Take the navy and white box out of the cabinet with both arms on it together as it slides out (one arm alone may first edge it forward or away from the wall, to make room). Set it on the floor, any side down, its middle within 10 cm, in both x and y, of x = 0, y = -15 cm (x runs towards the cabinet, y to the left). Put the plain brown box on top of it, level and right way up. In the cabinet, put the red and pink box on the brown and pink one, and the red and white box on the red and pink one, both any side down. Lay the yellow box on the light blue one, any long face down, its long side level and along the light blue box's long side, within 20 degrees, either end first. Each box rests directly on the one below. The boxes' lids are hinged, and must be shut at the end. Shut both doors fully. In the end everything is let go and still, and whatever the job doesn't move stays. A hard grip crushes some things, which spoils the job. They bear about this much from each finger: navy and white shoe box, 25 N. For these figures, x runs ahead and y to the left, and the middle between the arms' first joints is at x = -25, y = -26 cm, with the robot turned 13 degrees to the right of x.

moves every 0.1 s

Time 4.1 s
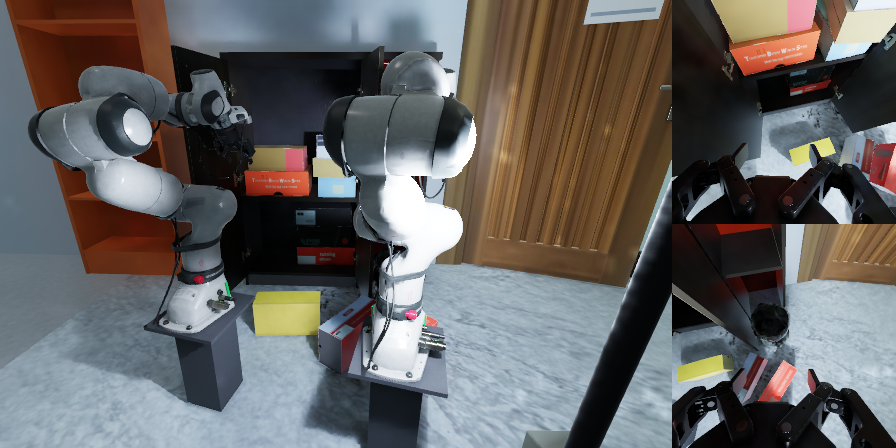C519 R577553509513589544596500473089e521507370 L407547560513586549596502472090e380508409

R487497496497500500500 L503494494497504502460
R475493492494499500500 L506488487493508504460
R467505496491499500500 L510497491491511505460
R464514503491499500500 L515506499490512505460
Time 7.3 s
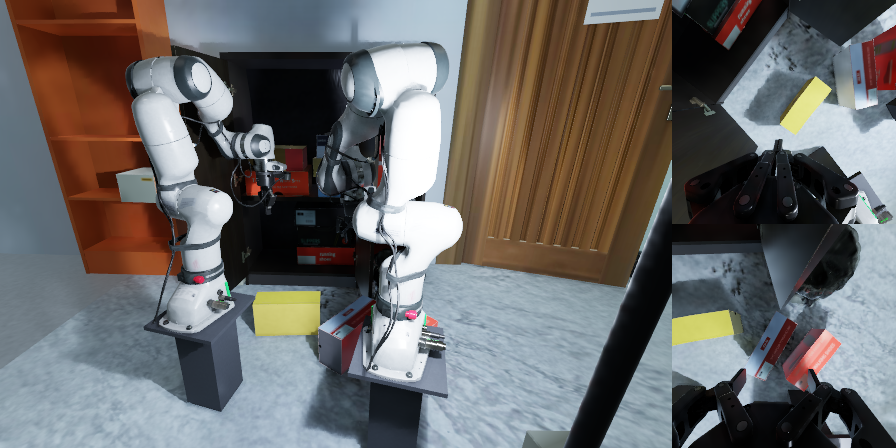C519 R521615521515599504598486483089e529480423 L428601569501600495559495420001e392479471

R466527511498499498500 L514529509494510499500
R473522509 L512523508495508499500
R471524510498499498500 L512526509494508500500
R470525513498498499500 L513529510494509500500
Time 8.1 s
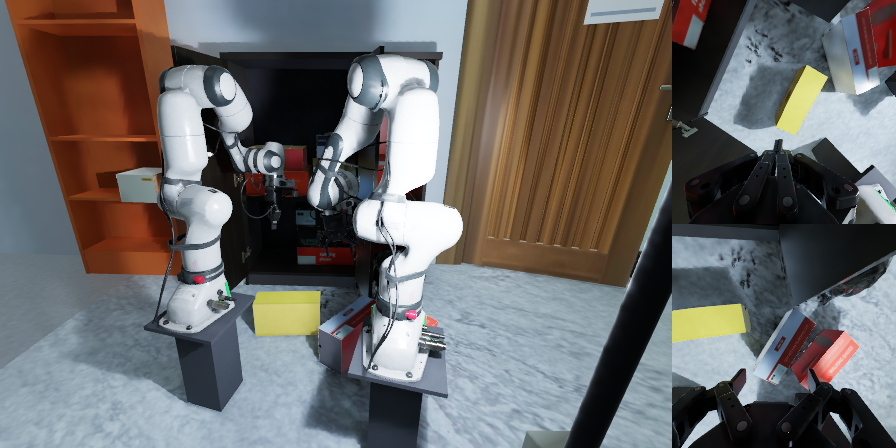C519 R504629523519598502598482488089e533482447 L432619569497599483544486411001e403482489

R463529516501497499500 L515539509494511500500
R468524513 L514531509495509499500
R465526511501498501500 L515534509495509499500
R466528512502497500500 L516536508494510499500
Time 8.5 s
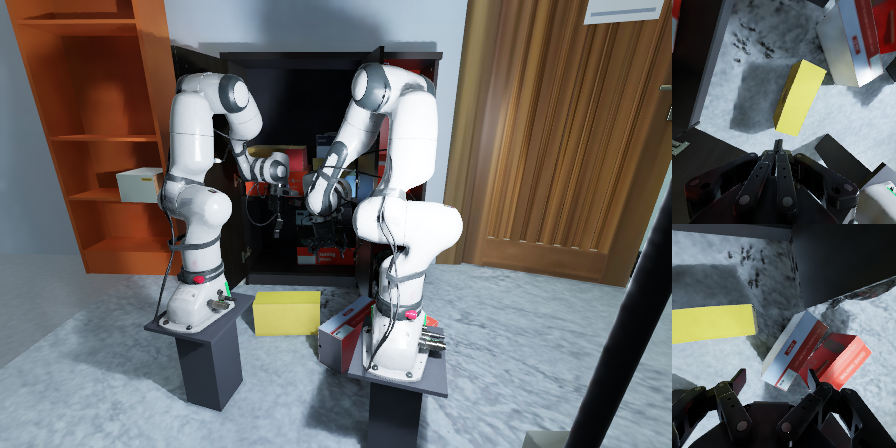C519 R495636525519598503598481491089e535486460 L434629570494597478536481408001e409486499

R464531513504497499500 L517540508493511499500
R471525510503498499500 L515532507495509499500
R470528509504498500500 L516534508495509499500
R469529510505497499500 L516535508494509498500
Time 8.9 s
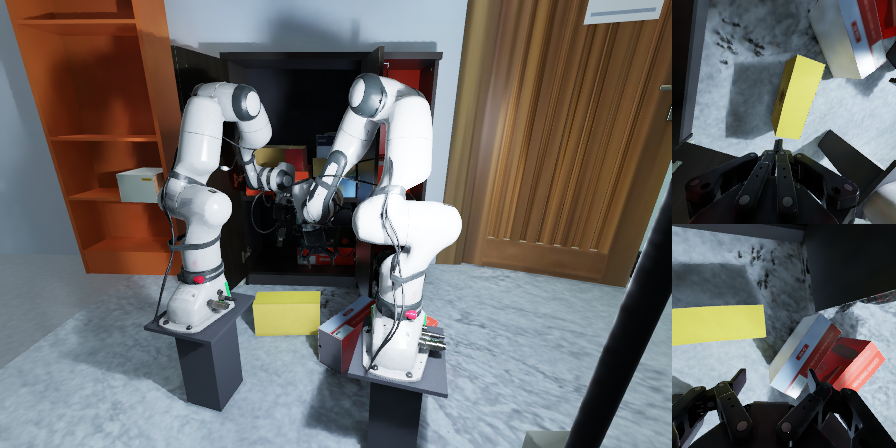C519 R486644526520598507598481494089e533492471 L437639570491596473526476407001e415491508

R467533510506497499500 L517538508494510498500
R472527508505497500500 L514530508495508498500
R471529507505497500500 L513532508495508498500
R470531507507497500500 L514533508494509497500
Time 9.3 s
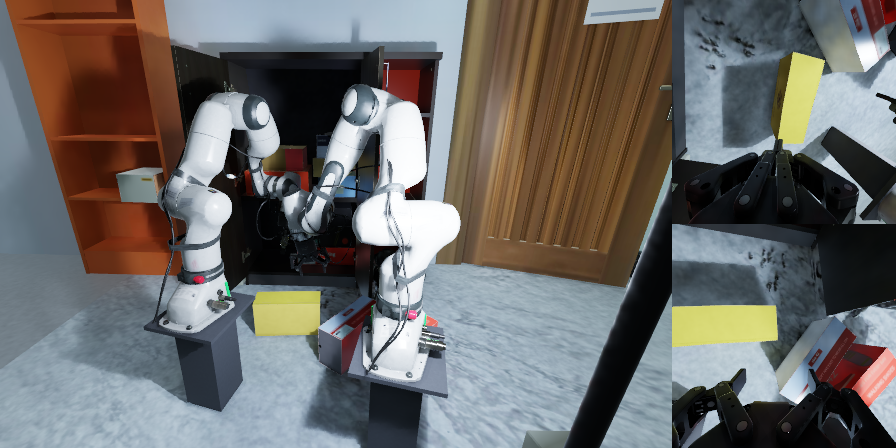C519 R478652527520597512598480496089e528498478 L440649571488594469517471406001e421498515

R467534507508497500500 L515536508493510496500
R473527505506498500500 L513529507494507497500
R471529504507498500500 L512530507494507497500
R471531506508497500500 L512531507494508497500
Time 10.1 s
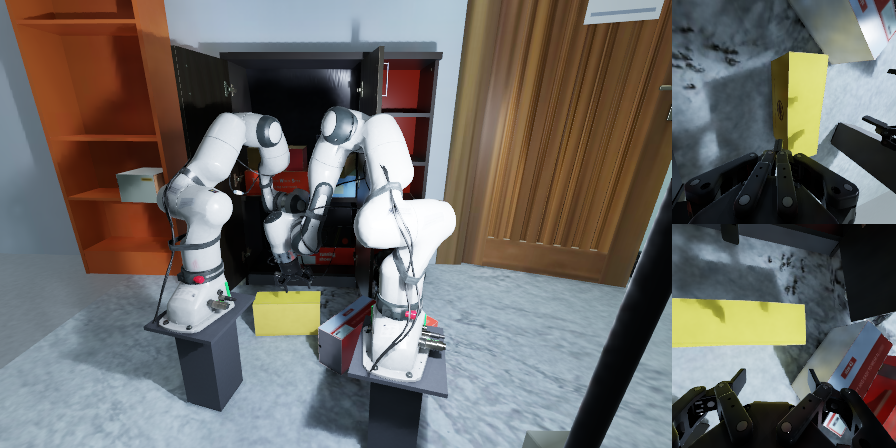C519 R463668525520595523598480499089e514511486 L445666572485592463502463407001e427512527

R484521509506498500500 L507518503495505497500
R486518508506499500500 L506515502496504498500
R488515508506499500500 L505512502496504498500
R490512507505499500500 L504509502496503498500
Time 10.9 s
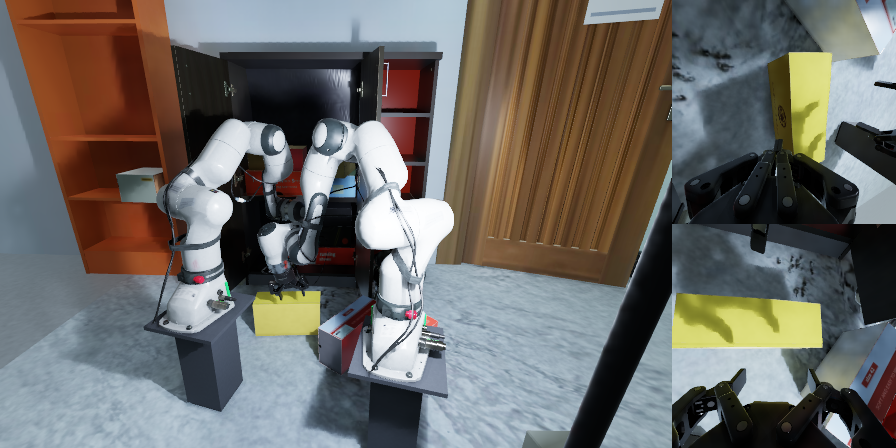C519 R457677526519594528598480500089e508518489 L448675572484590460495459409001e429519531

R494506506504499499500 L501504502497502499500
R496504506504500500500 L501502502498502499500
R498502507504500500500 L500500502
R499500507504500500500 L500499502
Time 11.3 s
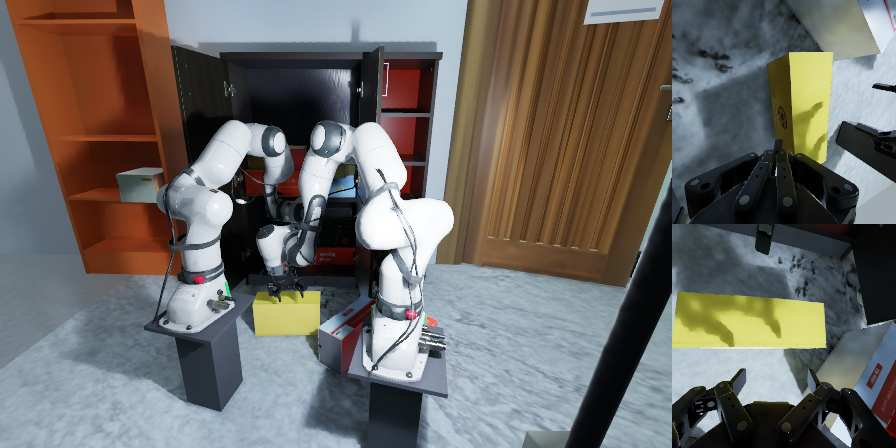C519 R456678526519594529598480500089e506520489 L448676572484590460494459409001e429520532

R499500507503500499500 L500498502
R499500506503500499500 L500498502
R499500505 L500498502
R499500503
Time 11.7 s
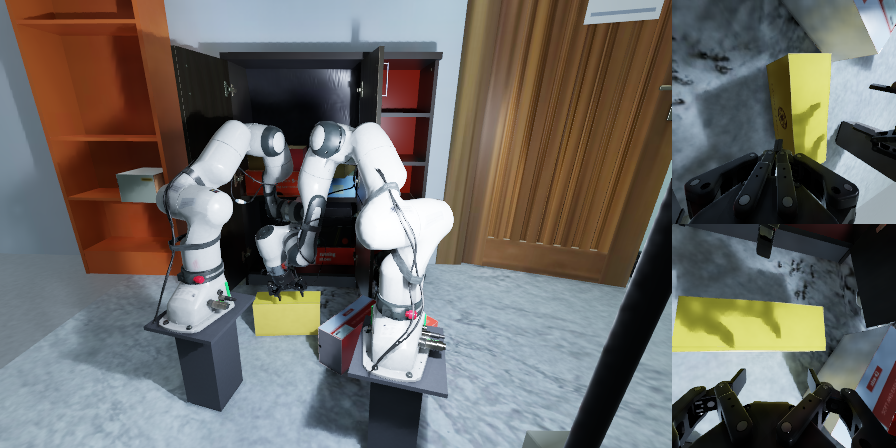C519 R456678527519593531598480500089e506520489 L448675573485590459493458410001e429520532

hold
hold
hold
hold
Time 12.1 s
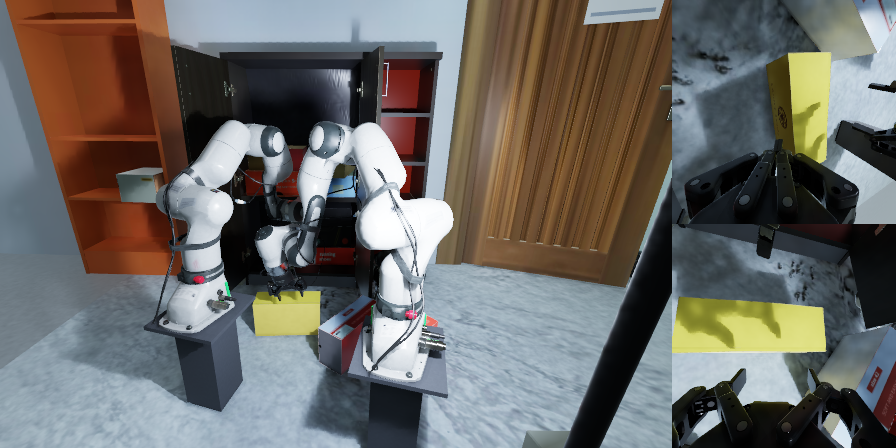C519 R456678527520593532598479500089e505520489 L448676573484590459492457410001e428521533

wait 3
R493513499501499501500 L500513496499502501500
R487526499503498502500 L500526493497504501500
R483536498503498503500 L499536489497505501500
R481542498502499503500 L499541488497505501500
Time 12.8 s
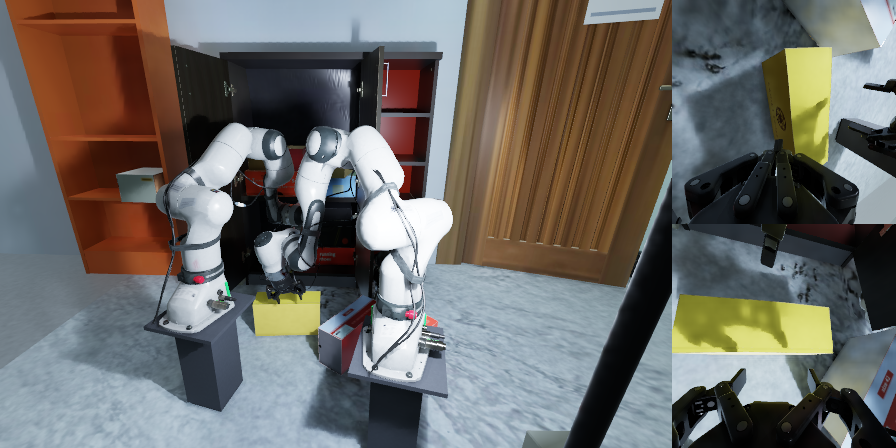C519 R454683527518592535598480500089e502524490 L447681570482588457490455412001e430525535

R483541500501499503500 L499540490498504500500
R486538504 L499537493499504500500
R489533507 L499532496
R492528508500499502500 L499527496
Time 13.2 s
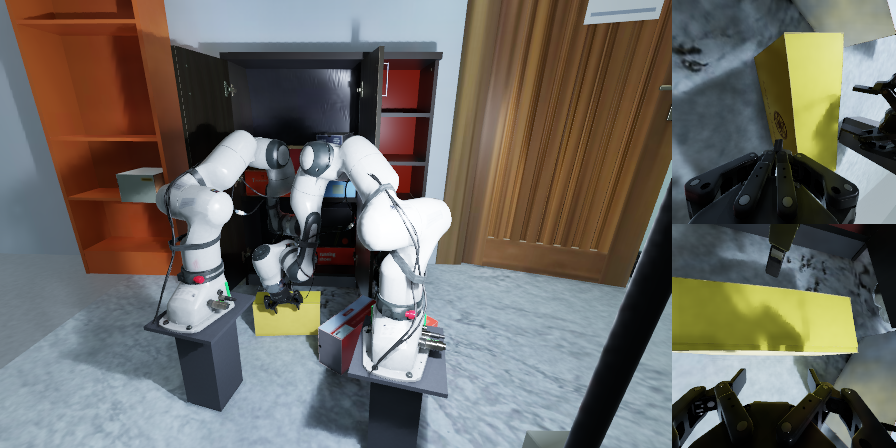C519 R451694528518591537598481501089e498534491 L446692566480587455487452413001e431533538

R494524508 L499524497
R495521507 L499521496
R496515505 L500515498
R495509502 L500509500
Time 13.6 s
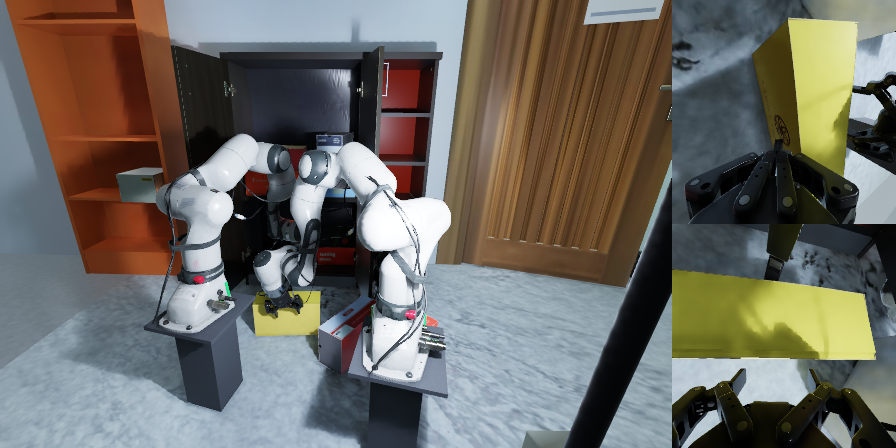C519 R451700530517591537598481501089e497540493 L446697564479587454487451414001e432537539

R495504500 L501505502
R495500501 L501502501
R496499503 L501501499
R497499505 L501501496
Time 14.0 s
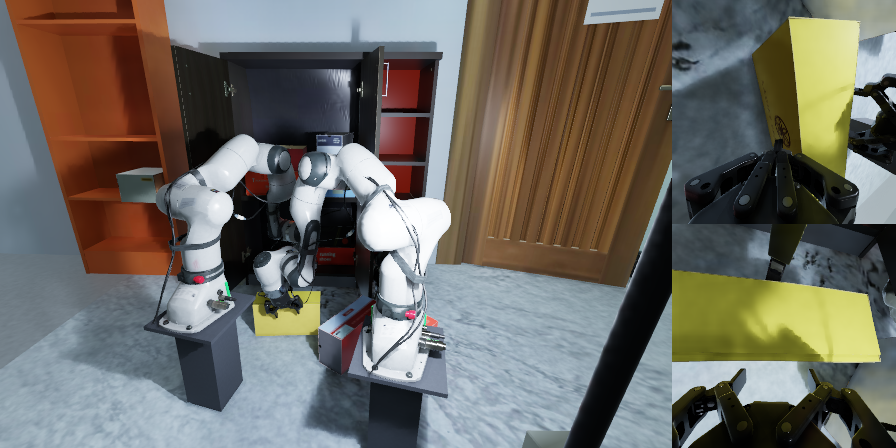C519 R450701531517591537598481501089e497541493 L446698564480587454487451414001e432537539

R497500506 L501501494
R498500507 L500501491
R498500507500499501500 L499501489501501499500
R498500507 L498501487
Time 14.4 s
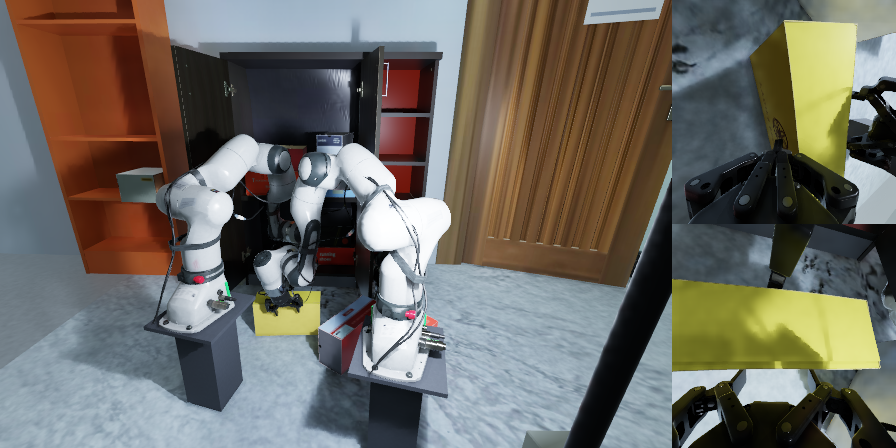C519 R450700534517591538598482500089e497541493 L447698563480586454486451414001e432537539

R498500506 L497500488
R498500505 L497499491
R498500504 L497498492
R498500504 L497498492
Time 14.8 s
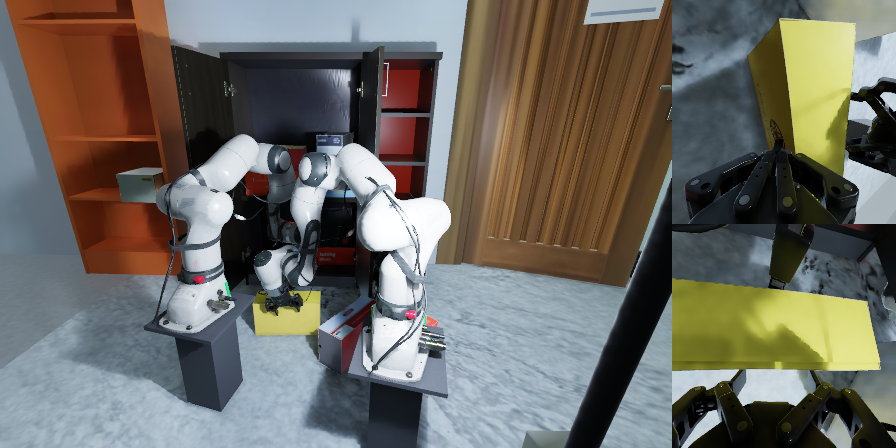C519 R450700534517591539598482500089e497541493 L447698562480587454486451414001e432537539

R498500504 L497498492
R498500503 L497498492
R499500503 L497498492
R499500502 L497497491
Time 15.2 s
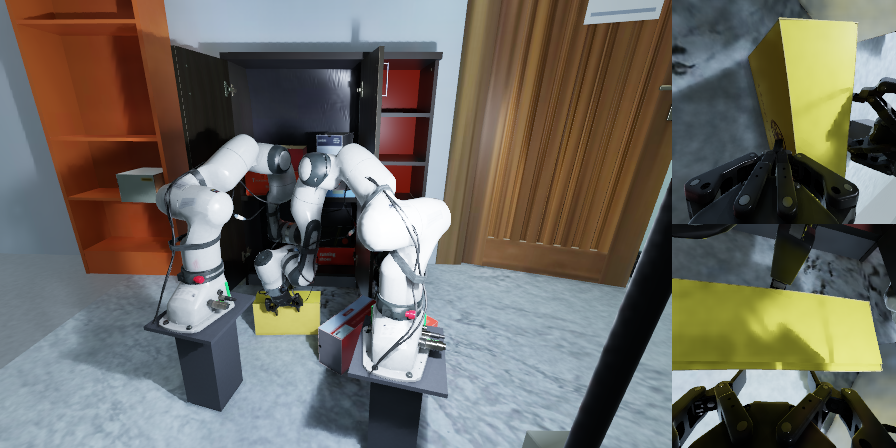C519 R450700534516591538598482501090e497541493 L447699562480587456486453413001e432537539

R499499502 L497496491
R499499503 L497495491
R500499503 L497495492
R500498504 L498496493
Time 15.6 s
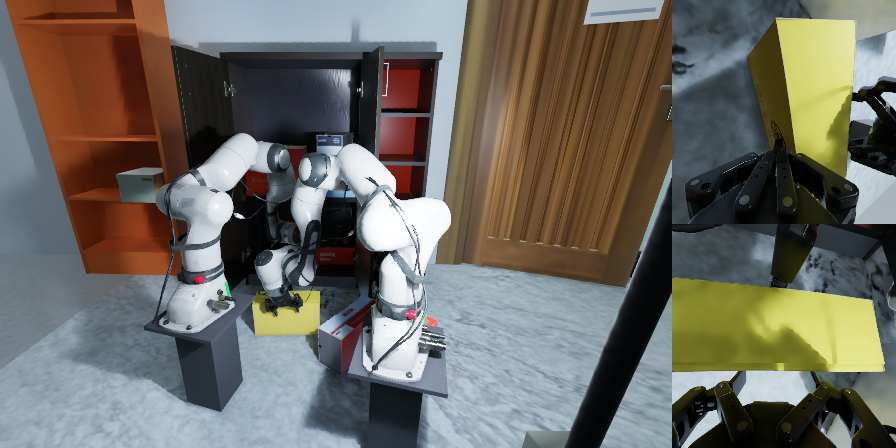C519 R450701534515591538598483502090e497541493 L446698562481588457485454413001e432536538

R501498505 L499497494
R501498505 L499498494
R501497506 L499498494
R501497506 L499498494
R501497506 L499498494
R501497506 L499498494
R501497506 L499498495
R501497506 L499498495
R501497506 L499498495
R501497506 L500498495
R501497506 L499498495
R502495514503501499500 L499498486496500502500
R502493522505501499500 L499497477493499502500
R502489529506501498500 L498495472492499503500
R502485535507501498500 L498492467491499503500
R502485538508501498500 L499492471491500503500
R503485542508501498500 L499493475492501503500
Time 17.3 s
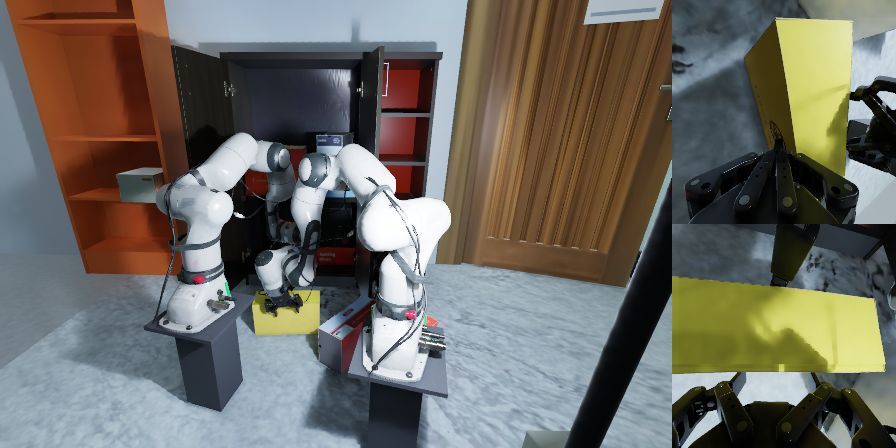C519 R449701534515592537598483503090e497541493 L446698561481588456485453413000e432535538

R503485547509502498500 L500494480493502502500
R503485551509502498500 L501496484493503502500
R503485554510503498500 L501498488494504502500
R503484557510503498500 L502500492494504502500
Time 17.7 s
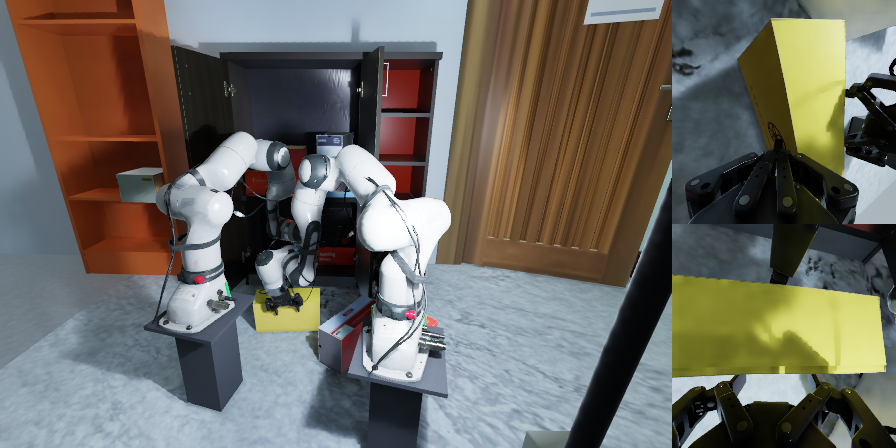C519 R450701537515591539598483502090e497543494 L446696565480589458482455413000e432534538

R504483560511503498500 L503502495494505502500
R504483562511504498500 L503503498494506502500
R504482563511504498500 L504505500494506502500
R504481564511504498500 L504507501495506502500
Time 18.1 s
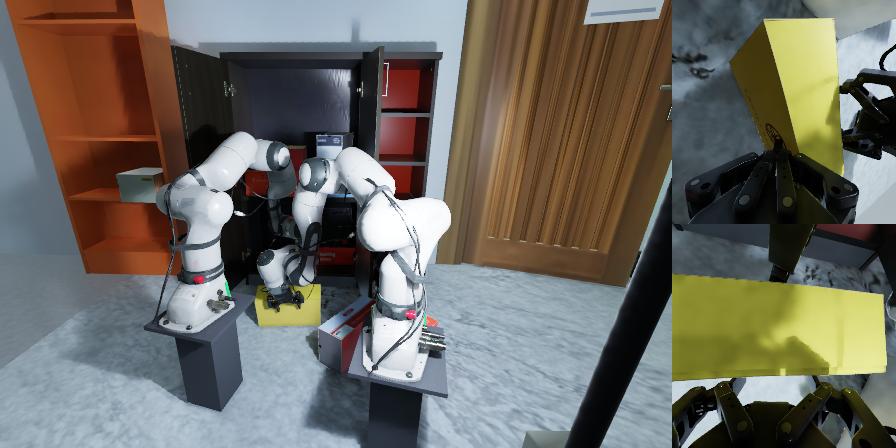C519 R450702544516590542598483500090e497545494 L447694571478590462476457413000e432534538

R504480564511504498500 L504510502495506502500
R504480563511504498500 L504512502495506502500
R504479562510504498500 L504514502495506502500
R504479562510504498500 L504515502495506502500
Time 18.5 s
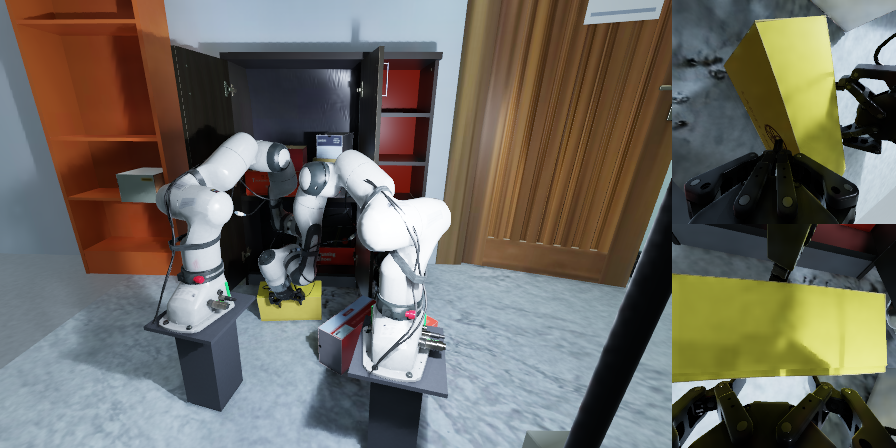C519 R451703551516588544598483498090e497548495 L448693578477591466471460413000e432535538

R504479561510505498500 L504516502495506502500
R505478560510505498500 L504516501495506502500
R505478557510505497500 L504516499495505502500
R505478555510504497500 L503516496494505503500
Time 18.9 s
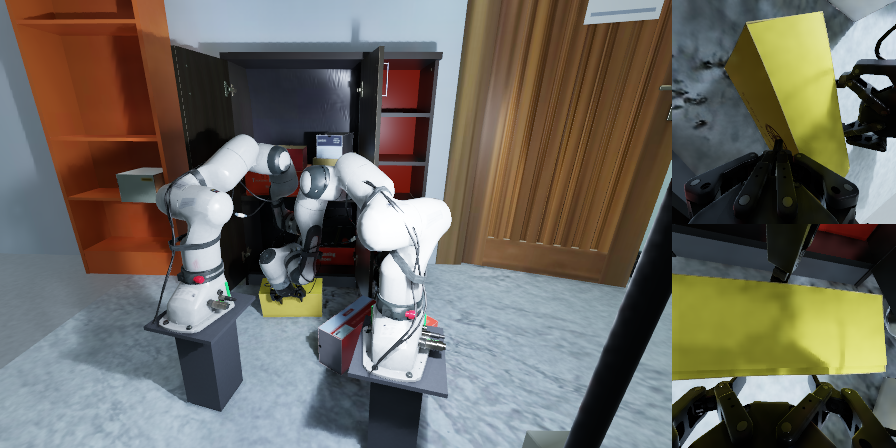C519 R451703559518586547598483495090e498551496 L449693586476592471464463414000e432537539

R504478548509504497500 L502515490494503503500
R504478542508503498500 L501515484493501503500
R504482532505503498500 L502517484494500503500
R503486524504503499500 L502519487495500502500
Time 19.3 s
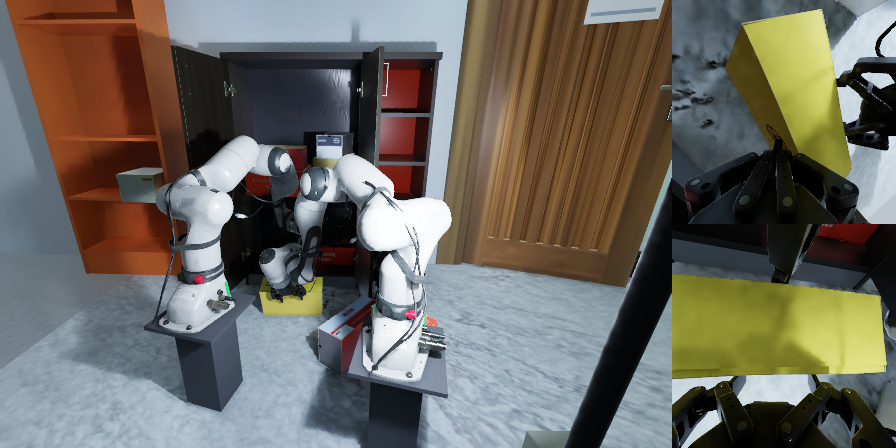C519 R451703562518586548598482494090e498552496 L449693589475593472462464415000e432539539

R503488518503503499500 L503519493496500502500
R502489513502503499500 L503518498497500502500
R501490508502503499500 L504518502498500502500
R501491505501503500500 L504517504
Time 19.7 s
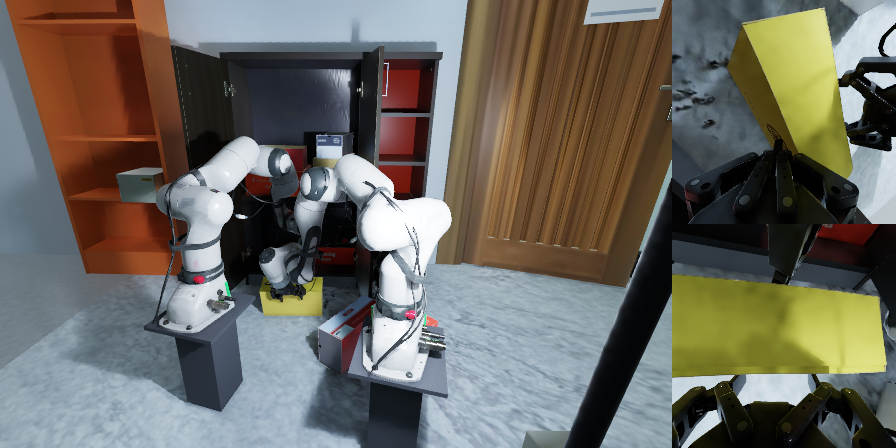C519 R451702562518586548598482494090e498552496 L449694590475593472462464415000e432540540

R501492501 L504516506499500501500
R500493498 L504515508
R500494495500503500500 L504514511500500501500
R500495492 L504513513
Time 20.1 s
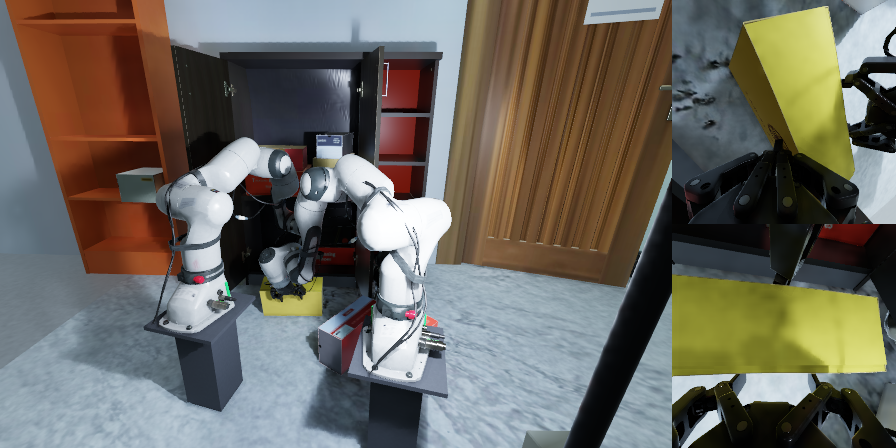C519 R451702563518586548598483494090e498552496 L450695590475593472462464415001e432541540

R500495490 L504512515501500501500
R500495490 L504511514
R500495490 L504510514
R500495490 L503509513
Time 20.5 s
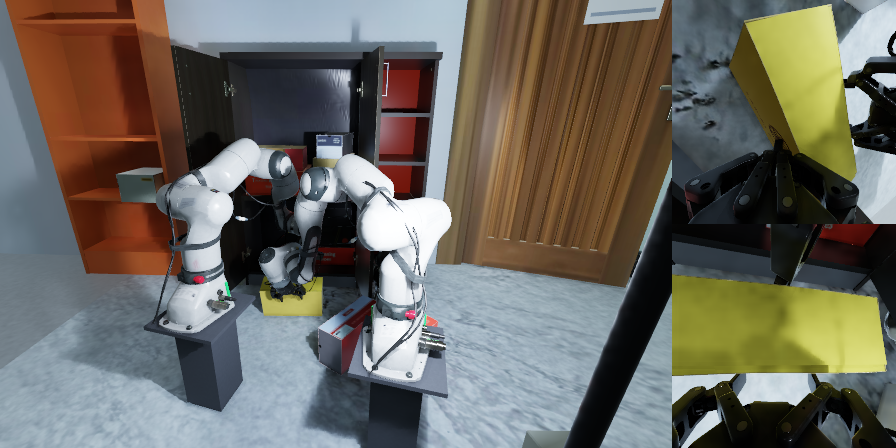C519 R451702563518586548598483494090e498552496 L450696590475593472462464415001e432542540

R500496490 L503509513
R500496490 L503508514
R502496491 L503508514
R503496493 L504506515
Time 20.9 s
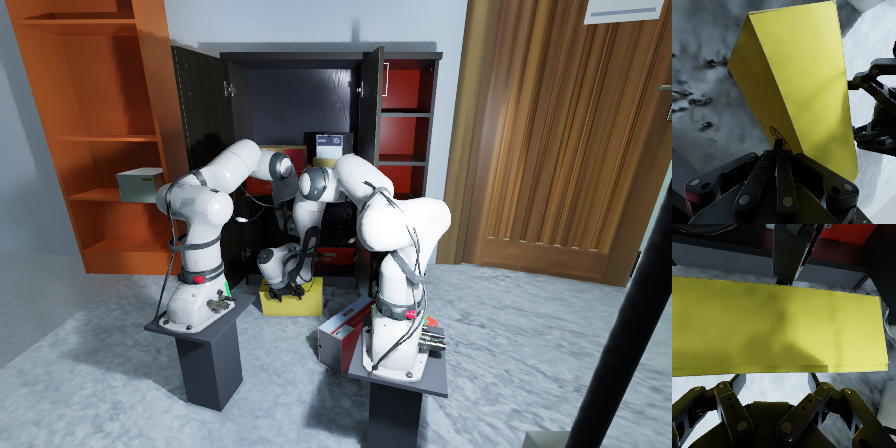C519 R450702561519585549598483492090e497552496 L450697590474592471462463415001e433543540

R505496494 L504504516
R505497496 L504500516
R504498497 L503496513
R502500499 L502495508
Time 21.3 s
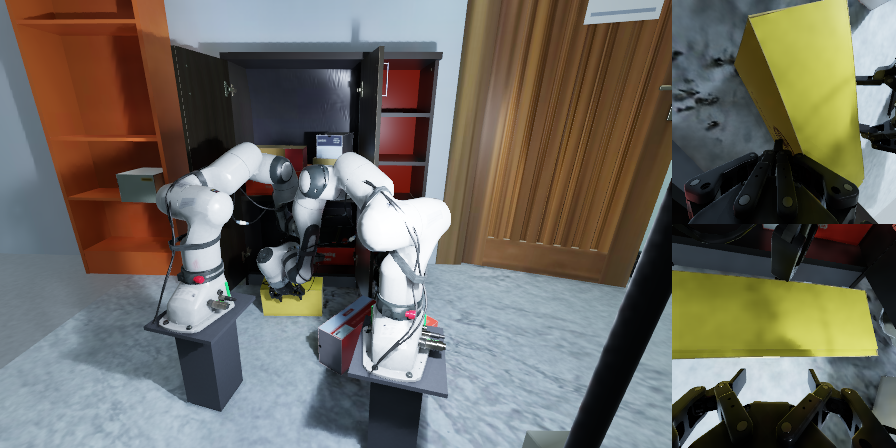C519 R450701560520585548598482491090e497550495 L451699593474593472462464415001e433546541

L501495503
R501502501 L500497499
R500502501 L499498497
R500502501 L499498497
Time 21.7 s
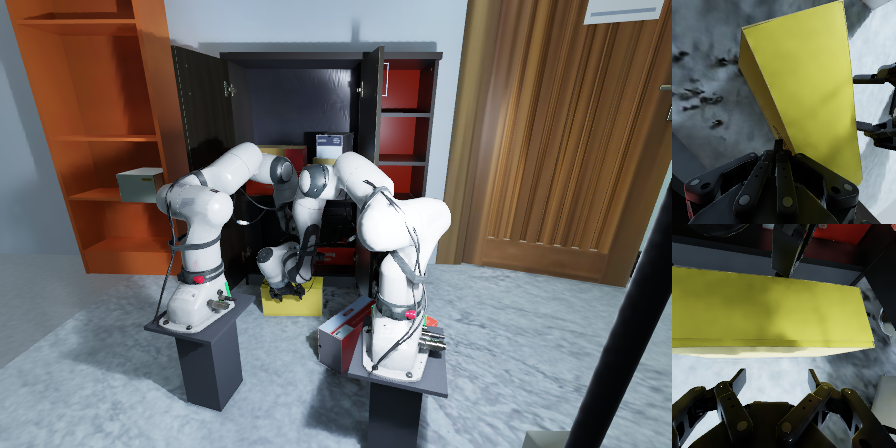C519 R451701560520585548598482491090e497550495 L451698594474593473462464415001e433546541

R500502501 L499498497
R500502501 L499498497
R500502501 L499498497
R499502501 L499498497
R499502500 L499498497
R498502500 L499498497
R498502500 L499498498
R498502500 L499498499
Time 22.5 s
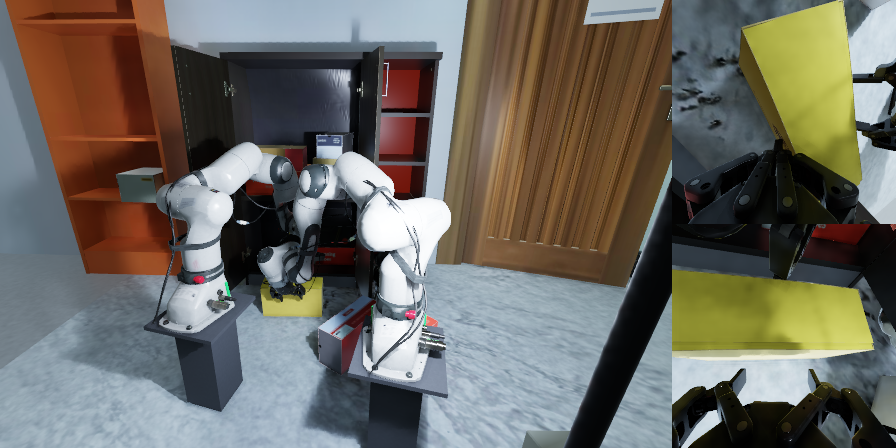C519 R451701560520585548598482491090e497550495 L451698594474593473462464415001e433546541

R498502500 L500498499
R498502500
R498502500
R498502500
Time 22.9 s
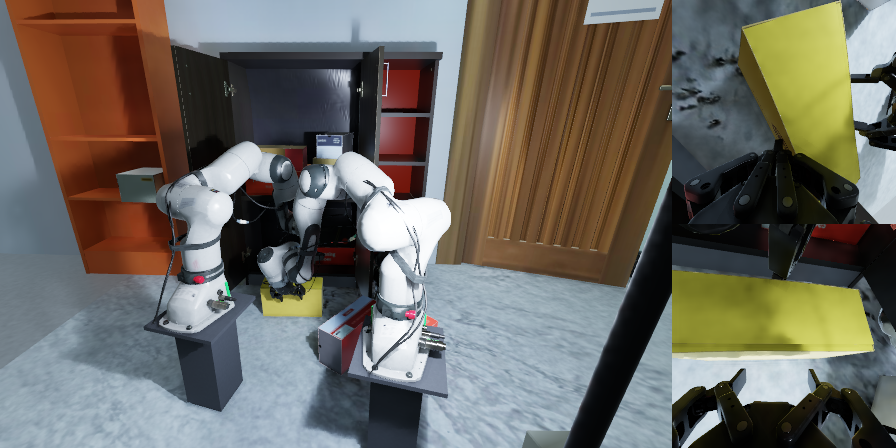C519 R451701560520585548598482491090e497550495 L450698593474592472462464415001e433545541

R498502500
R498502500
R498501501 L501501501
R499500502
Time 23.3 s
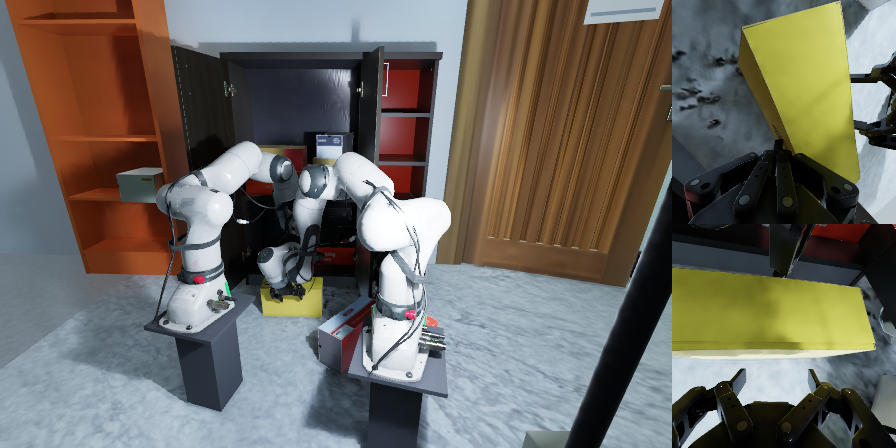C519 R451701560520586548598482491090e497549495 L450697593474592472462464415001e433545540

R499500502
R499500502
R500482490499498500500 L507485505500501499500
R501464478498497499500 L513468509
R509452472497495498500 L518462503500502498500
R520443469496494496500 L519460495499503497500
